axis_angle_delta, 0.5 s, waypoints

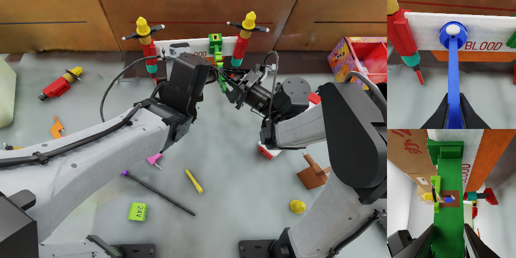R 434 -83 146, 65 76 4, 1 4 -100, 30. L 427 33 149, 87 5 -49, 8 -100 4, 10. Camera 80 6 553, 43 -1 -90, -3 -100 0

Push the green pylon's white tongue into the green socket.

right position: 0.5 0.0 -0.2; rotation: 0.40 -0.39 0.83 1.3; gripper: 0.0
left gripper: 0.0
